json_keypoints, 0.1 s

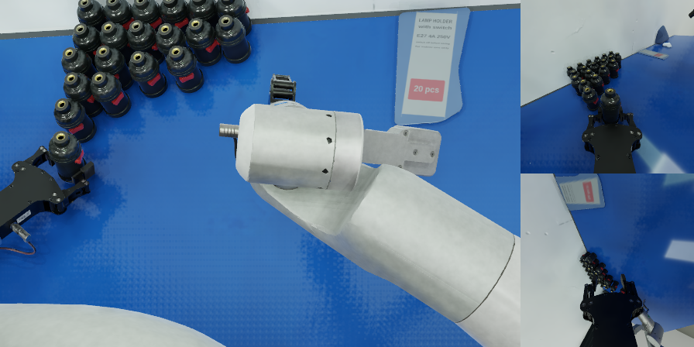R 402 -41 169, 55 26 -80, -84 12 -53, 57. L 416 257 38, 79 -50 -34, -56 -83 -7, 39. Camera 5 -202 861, 42 22 -88, 10 -98 -19
{"right": {"points": [336.4, -71.4, 264.5, 434.0, -45.3, 189.4, 369.8, -35.8, 148.4]}, "left": {"points": [320.5, 317.9, 79.3, 399.2, 233.0, 36.2, 432.0, 281.8, 40.2]}}

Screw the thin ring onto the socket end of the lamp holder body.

{"right": {"points": [336.6, -71.2, 264.7, 435.0, -45.2, 189.9, 369.4, -35.6, 148.0]}, "left": {"points": [321.6, 329.8, 75.5, 413.3, 263.2, 34.7, 423.8, 280.2, 35.5]}}
